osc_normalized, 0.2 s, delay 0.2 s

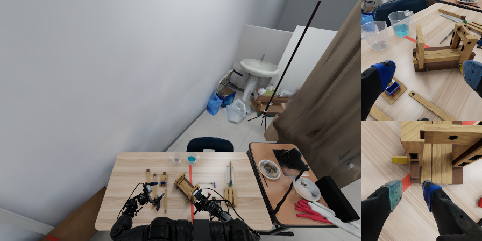R 243 -23 88, 45 46 -77, 73 -68 1, 23. L 280 217 185, 60 -77 -20, -79 -61 0, 79. Camera -109 75 1221, 70 2 -71, 3 -100 1

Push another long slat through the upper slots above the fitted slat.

[-0.005, -0.002, -0.002, 0.000, 0.000, 0.000, 0.50, 0.000, 0.000, 0.000, 0.000, 0.000, 0.000, -0.72]
